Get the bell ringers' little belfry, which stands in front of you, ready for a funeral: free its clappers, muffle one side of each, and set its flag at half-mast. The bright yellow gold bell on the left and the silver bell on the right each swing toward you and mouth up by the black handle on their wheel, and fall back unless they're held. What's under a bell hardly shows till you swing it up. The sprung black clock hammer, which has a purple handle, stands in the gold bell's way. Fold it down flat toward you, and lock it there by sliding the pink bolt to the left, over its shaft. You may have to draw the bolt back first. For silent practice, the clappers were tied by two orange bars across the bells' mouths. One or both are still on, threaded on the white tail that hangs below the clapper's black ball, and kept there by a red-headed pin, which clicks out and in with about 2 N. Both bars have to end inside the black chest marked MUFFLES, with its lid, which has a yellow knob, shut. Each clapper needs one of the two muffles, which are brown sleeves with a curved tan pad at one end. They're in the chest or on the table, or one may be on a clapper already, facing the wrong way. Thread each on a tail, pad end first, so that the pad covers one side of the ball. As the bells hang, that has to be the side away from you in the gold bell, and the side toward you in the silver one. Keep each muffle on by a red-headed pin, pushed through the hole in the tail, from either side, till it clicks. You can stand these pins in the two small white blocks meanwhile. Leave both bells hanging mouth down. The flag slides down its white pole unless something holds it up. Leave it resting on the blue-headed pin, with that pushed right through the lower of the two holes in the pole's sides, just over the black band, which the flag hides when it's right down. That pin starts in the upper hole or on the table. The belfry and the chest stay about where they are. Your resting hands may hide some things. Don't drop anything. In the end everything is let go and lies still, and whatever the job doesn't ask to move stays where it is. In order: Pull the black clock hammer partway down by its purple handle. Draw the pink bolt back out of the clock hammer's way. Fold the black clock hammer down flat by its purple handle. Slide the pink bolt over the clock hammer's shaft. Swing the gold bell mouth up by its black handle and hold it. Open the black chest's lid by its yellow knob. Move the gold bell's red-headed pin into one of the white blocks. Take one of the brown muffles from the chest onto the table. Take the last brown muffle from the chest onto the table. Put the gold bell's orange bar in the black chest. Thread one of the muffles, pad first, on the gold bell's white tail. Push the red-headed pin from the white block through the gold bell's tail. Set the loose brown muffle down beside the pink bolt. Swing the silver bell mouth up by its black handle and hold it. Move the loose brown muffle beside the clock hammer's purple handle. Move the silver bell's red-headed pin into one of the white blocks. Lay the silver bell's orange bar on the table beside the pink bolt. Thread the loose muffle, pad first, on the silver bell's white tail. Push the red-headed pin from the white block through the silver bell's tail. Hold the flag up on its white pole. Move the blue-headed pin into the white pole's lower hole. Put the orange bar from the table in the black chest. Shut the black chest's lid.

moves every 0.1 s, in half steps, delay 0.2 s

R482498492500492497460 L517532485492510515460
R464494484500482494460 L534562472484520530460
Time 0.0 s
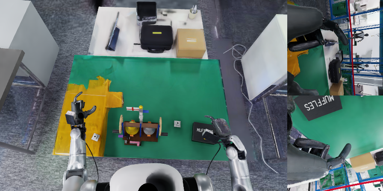C567 R590780324449579534506464593092e620766225 L420756352575472559565542437084e412774249

R426490467502462487480 L544592456473532539471
R395484454503448482500 L549604446466542543488
R385494442502442475500 L549608441463548543500
R385506439505440469500 L549606441463550540500
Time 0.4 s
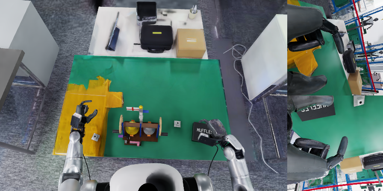C567 R576778317448583522482464591058e621765228 L428771345590500544540543419041e406773246

R381522450512446468500 L550606445461550537500
R378528464520452472500 L551602449461550534500
R367522479522460483500 L553598451461548532500
R362512491525466492500 L554598450460546533500
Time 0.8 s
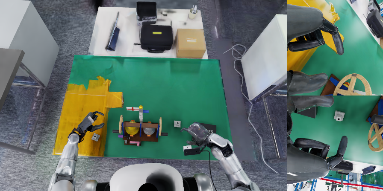C567 R552783307463592512441467573057e620765237 L440794332595532503496522403041e399770247

R359510491521470497500 L545578460466538528500
R361512487518472500500 L537556470473530521500
R370534479513478497500 L521528487488516511500
R381554474508482491500 L509506498
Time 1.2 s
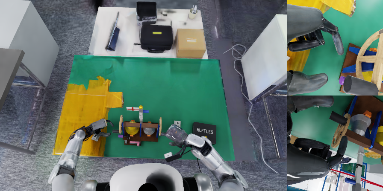C567 R525787305465592519425461553057e607771247 L449811323582546467467493406041e400767254

R418586474504490483500
R448606477504498478500
R476592481500502479500
R485564483498502486500
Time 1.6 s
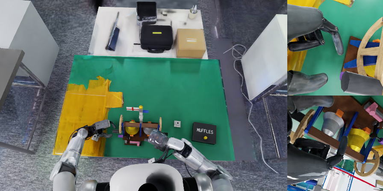C567 R508804301475594522417468546057e595775251 L450812323581547465465492407041e401767257

R495532494
R496510495e505496509
Re506494510
hold
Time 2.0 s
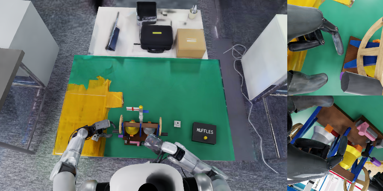C567 R506812298481596521416473547057e591776251 L450812323581547465465492407041e401767257

hold
hold
R497512503 L511508491
R491524508500498500500 L521518481
R485532510 L530524474
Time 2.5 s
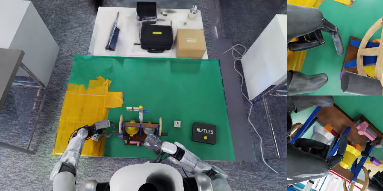C567 R506813299482596521416473547057e591776252 L451812323581547466465493407041e402767256

R484536512 L534526472
R488536505e489494521 L534524478
R493532501e496494520 L532520482
R501528504 L526514488
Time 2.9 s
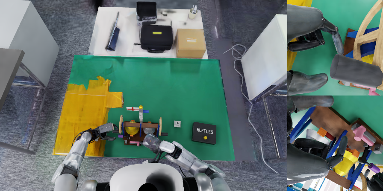C567 R503821301481596521415473546057e588776254 L458817318581547466465492407041e404770253

R500522503 L523514487
R497510500 L515508492
L505504496
L505502496498500501460
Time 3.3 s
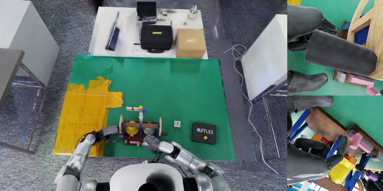C567 R503825301482596521415474546057e587775255 L461819316581547466465493407041e406771252

L505502496498500501460
L503500497500500500484
L503500497499502498484
L503500497499502498484
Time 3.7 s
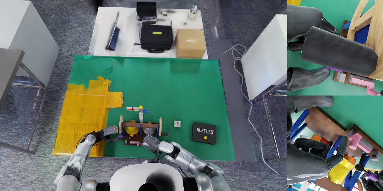C567 R503825301481596521415473546057e587776255 L461819316581548466466492406020e406771251

L503500497
L503500497
L503500497
L503500497
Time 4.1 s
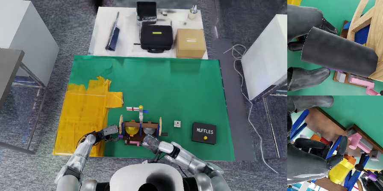C567 R503825301481596521415473546057e587776255 L461819316581547466466492406020e406772251

L502500496
L502500496
L503500497
L503500497
L503500497
L502500496
L502500496
L503500497
L503500497
L501502486507502505490
L502504475513502512490
L501508465517502520490
L500512463518502524490
L500518463521502527490
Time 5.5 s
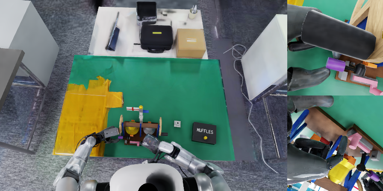C567 R503825301481596521415473546057e587776255 L461820312575559471466498406020e403773245

L499520466522500528490
L501526467522500531490
L502528472522500534490
L501530477522498534490
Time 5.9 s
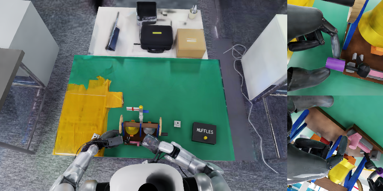C567 R503825301481596521415473546057e587776255 L460825307559579483465506406019e401774237

L503532482523496535490
L502528485519498528492
L505520490516498521500
L502512496508498512500
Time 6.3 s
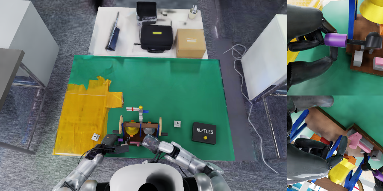C567 R503825301481596521415473546057e587776255 L460830304541591496465512407000e401775233

L502502496
hold
hold
hold
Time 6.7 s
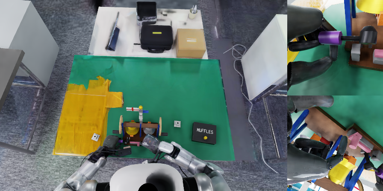C567 R503825301481596521415473546057e587776255 L461831304536593500465513407000e402775232

R492500499
R484500500
R480500502
R480500502
R479500500
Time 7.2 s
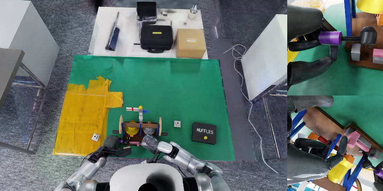C567 R500825301481596521415473546057e584776256 L461831304536593500465513407000e402775232

R477500501e486494518
R479500500e487494519
R481498503
R489498502
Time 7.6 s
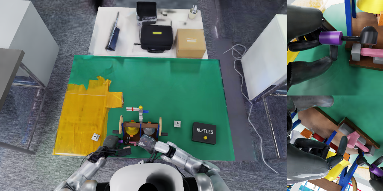C567 R496825301481596521415474546057e582775258 L461831304536593500465513407000e402775232

hold
hold
hold
R500484500500498500500 L501494504495500491530
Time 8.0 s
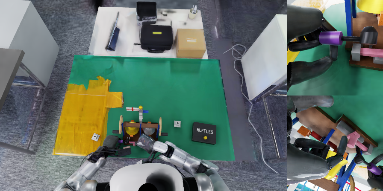C567 R495824301481596521415474545057e581775259 L461831304537593499465513407004e402775232

R503470500 L501488507488500484530
R496468501 L498480513484502479518
R491472502 L496476517483502475500
R473482503 L496474520483502472500
R457492503 L495474518482502473500
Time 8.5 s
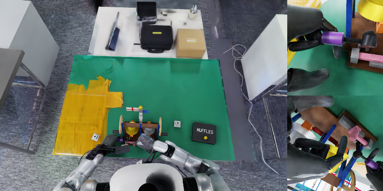C567 R494819301481596520414474545057e580774260 L461828305553584487466507406026e401775235

R462506502 L496472520482502473500
R472514501 L497470524485502471500
R487524501 L499472523490500477500
R497530500 L501472523494500481500
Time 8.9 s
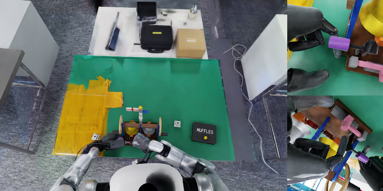C567 R487820302481596521415473545057e576774260 L460825306566570474465499407026e401774239

R511524498 L503476519499500487500
R520514496 L503478519505500493500
R527508497 L505478517506500495471
R531504499 L506478516506500495471
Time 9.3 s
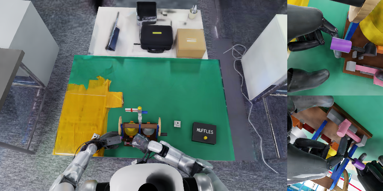C567 R489824301481596521415473545057e575775260 L460824306569566471464497407027e401773240

R528502499 L506478516506500495490
R527502500 L505480514506498495500
R517502498 L505480514506498495500
R508502501 L505482514505500496500
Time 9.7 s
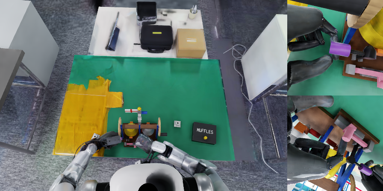C567 R494824301481596521414473544057e579775259 L460824307570566472465497407000e401773241

L506482513505500496500
L506482513505500496500
L506482513505500496500
L506482513506500495500
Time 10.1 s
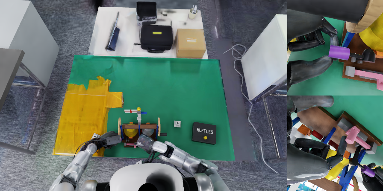C567 R494824301481596521415473545057e580775259 L460824307569566471465497407000e401773241

L506482513506500495500
L506482513505500496500
L506482513505500496500
L506482513506500495500
L505482512506500495500
L505482512505500496500
L506482513505500496500
R502488499 L501488507
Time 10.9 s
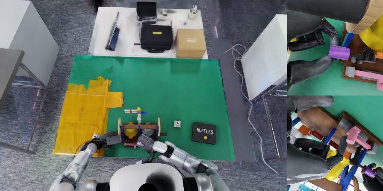C567 R495824301481596521415474545057e581775259 L460824307569566471465497407000e401773241

R503476500 L495496504502500499500
R498468501501498502500 L483496505
R496466501 L470498505
R483478496501496502500 L468486512498498494500
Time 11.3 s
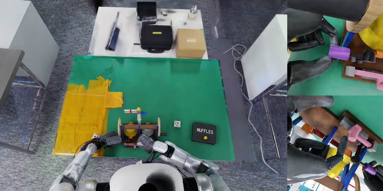C567 R495820301481596520414474544057e581775259 L458824307569566471464497407000e400773241

R469490492501494502500 L473476518494496490500
R467496489500492500500 L484468527490492482540
R471498491500494500500 L494460532487490477540
R483500496 L500464530490492480527
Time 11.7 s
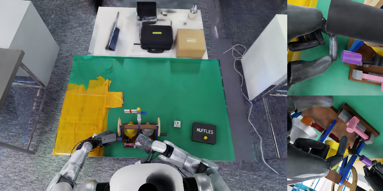C567 R490818299480596519413473541057e580774260 L453820309575558470467494406011e398772242

R492498497 L500474524491494484506
L502486514495496491500
L501494507
L501498504
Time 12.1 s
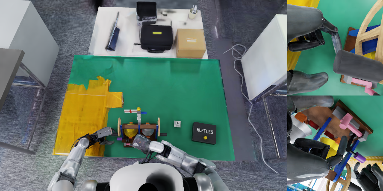C567 R489818299480596519413473540057e578774261 L453815313583547470471492405036e399771244

L501498504
L503496503
L501496502
hold
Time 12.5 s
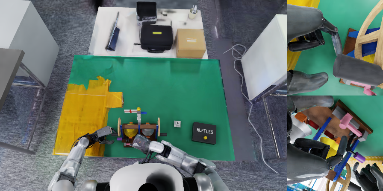C567 R489818299480596519412473540057e578774261 L453815314583547470471492405036e400771245

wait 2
R498514501 L511506498
R498526501 L520514493500502500500
R502532499 L528520489
R505532496 L526518490
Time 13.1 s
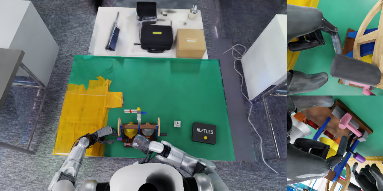C567 R488821299480596520413473540057e577774260 L455816313583547470470492405036e401772245

R514520495 L523514490
R524508497 L519512491
R528504499 L512508495
R527504500 L504502499
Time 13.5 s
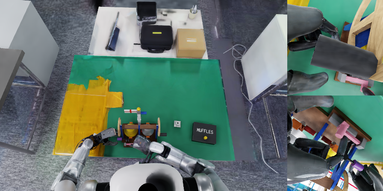C567 R490824299480596520412473540057e578775260 L459819312583547470470492405036e403773244

R518504500 L503500500500500500461
R508502501 L503500500501500502461
L502500499500500500483
L502500499500502500483
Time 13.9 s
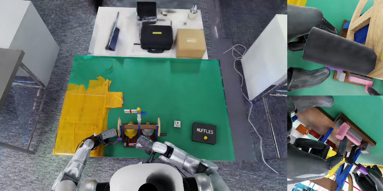C567 R494824299480596520412473540057e581775259 L459819312583547470470492405021e403773244

L502502499500502500483
hold
hold
hold
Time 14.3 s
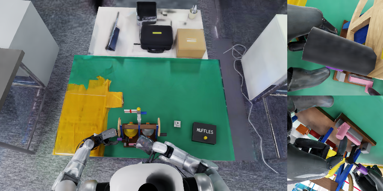C567 R494824299480596520412473540057e581775259 L459819312583547470470492405021e403773244

hold
R499486498 L502500499500500500514
R497470500 L502500499500500500507
R507468502 L509500498
R520472504 L514500498
R535488504 L511500498500500500477
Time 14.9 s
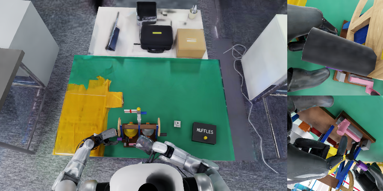C567 R494820298479596519412473540057e583774259 L460819311583547470470492405022e404773244

R542498503 L504500499500500500477
R534516502 L502500499500500500483
R520526501 L502500499500500500483
R507530499 L502500499500500500483
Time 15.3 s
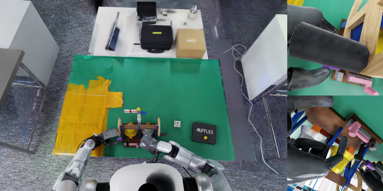C567 R501819299479596519412473540057e588774259 L461819311583548470470492405020e404773244

R502530499
R497518497
R497506497
hold
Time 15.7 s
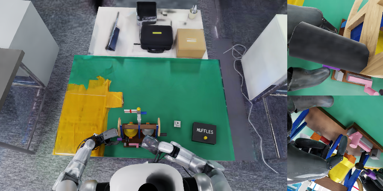C567 R502824299480596519413473541057e588774258 L461819311583548470470492405020e404773244

hold
L502502490507500505490
L503502479514498509490
L501508467516496515490
L502512463519496518490
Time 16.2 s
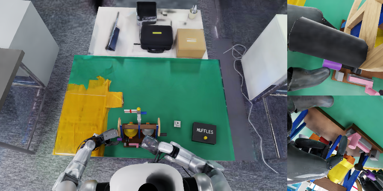C567 R502825299480596519412473540057e588774258 L461820309580554475472497404020e403774239

L501516465520496523490
L502520466520496525490
L500524470520494525490
L500528473518492527490
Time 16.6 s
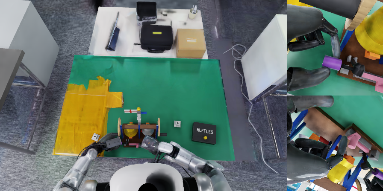C567 R502825299480596519412473540057e588774258 L461823303570570488475507403019e401775231

L500530479519492528490
L501532483521492530490
L501528489517492525490
L501522492512492519490
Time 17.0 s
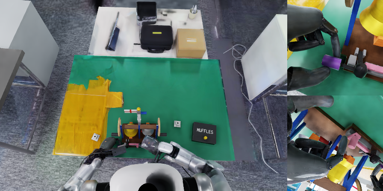C567 R502825299480596519412473540057e588774258 L461828300555583502478516404017e402776225

L500512494506496510490
L502506496
L502504496
L500504497
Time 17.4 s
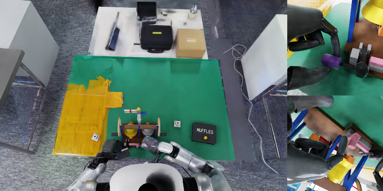C567 R502825299480596519412473540057e588774258 L461830300548587509480521404015e404777222

L500504497
L500504497
L500502497
L500502497
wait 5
L500506497507500499490
L502510499516500500490
L500508497511500501490
L500504497
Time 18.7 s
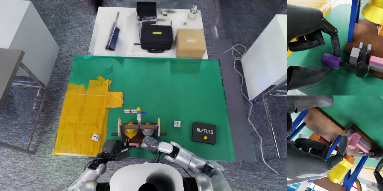C567 R502825299480596519412473540057e588774258 L461831299548587515480527406015e405777222

hold
hold
R493500501
R486500499
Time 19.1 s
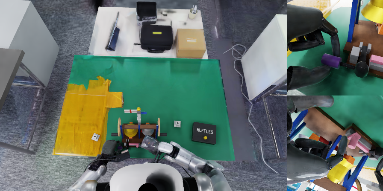C567 R502825299480596519412473540057e587774258 L461832299548586515480528406015e405777221

R480498499
R480498502
R479498500
R479498500
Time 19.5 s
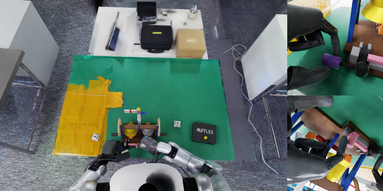C567 R499825299480596519412473540057e585775258 L461832299548586515480528406015e405777221

R482498500
R482498500
R490500501
hold
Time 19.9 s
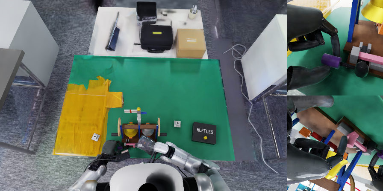C567 R495824298480596519412473540057e582775259 L461832299548586515480528406015e405777221

hold
hold
R510486496 L502502499500500500523
R525474492 L502502499500500500523
R538446498501502504500 L493486495500500500516
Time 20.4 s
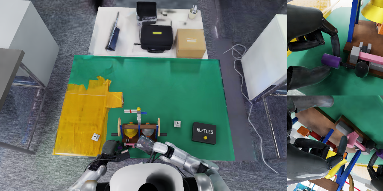C567 R495823298480596519412473540056e584774259 L461832299548586515480528406016e405777221

R544424504501502507500 L481480490
R541398517500500516489 L469460495497498500500
R538382525500500521489 L462448499497496497500
R560386529496506520500 L455444516487490477509
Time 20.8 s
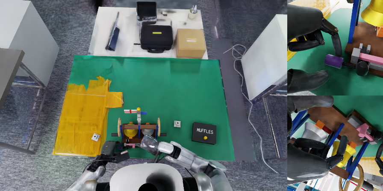C567 R502805298471594518415466540048e595772258 L458826297549586513479526406031e400775219

R583398525493512517500 L449444529474484456509
R613438523487522509500 L443440547471482446506
R629472517480528502500 L443436556471482440500
R639508513476534494500 L446428563474486437500
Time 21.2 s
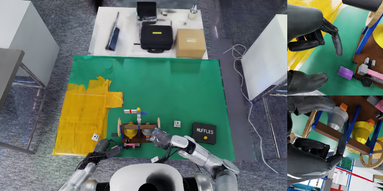C567 R520787303462592514424461552045e609767254 L450815301576565501494509401038e395772220

R638528512475538493500 L452424564476490436500
R637540507474540488500 L468428560482494446500
R637542504475540487500 L478436554490494455500
R636542506478540487500e546466443 L489462533497496476500
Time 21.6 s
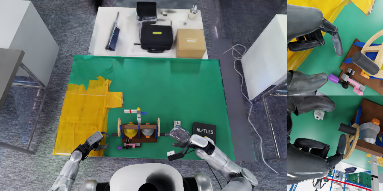C567 R547792305470595506440476576045e623760243 L443801311596527497499492400038e393771226

R637542507478542487500e537468449 L493488517500496494500
R637536510479548489500 L495494510
R638530517482550489500 L495496510
R635528523486554493500 L495496510
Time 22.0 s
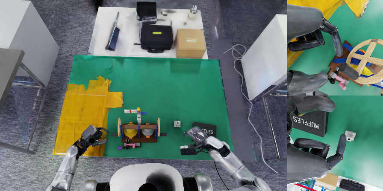C567 R571799307477597501463491592045e631754235 L443798313598520497499491400038e394772229

R633526530490560498500 L495496510
R612528527493556501500 L494494508
R589526523495548504500 L494494508
R545514511497526503500 L495494510
